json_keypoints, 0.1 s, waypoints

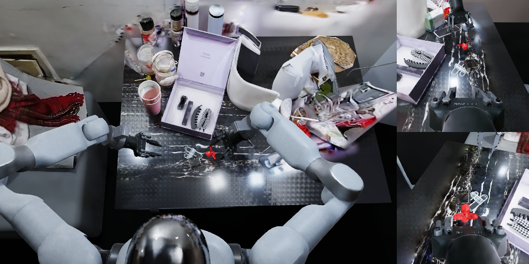R 432 -119 57, -20 58 -79, 95 33 1, 58. L 430 96 90, 1 -71 -71, -100 0 -1, 37. Camera 3 -36 1371, 37 -2 -93, 0 -100 2
{"right": {"points": [455.6, -188.7, 151.9, 395.2, -131.8, 56.9, 468.9, -106.3, 57.3]}, "left": {"points": [429.3, 181.5, 174.7, 401.6, 96.3, 89.7, 459.1, 96.6, 90.2]}}

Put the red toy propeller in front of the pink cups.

{"right": {"points": [441.0, -140.4, 160.6, 407.8, -71.6, 66.2, 444.2, -64.0, 66.3]}, "left": {"points": [423.7, 153.0, 180.5, 395.5, 67.8, 95.9, 452.9, 68.2, 95.9]}}
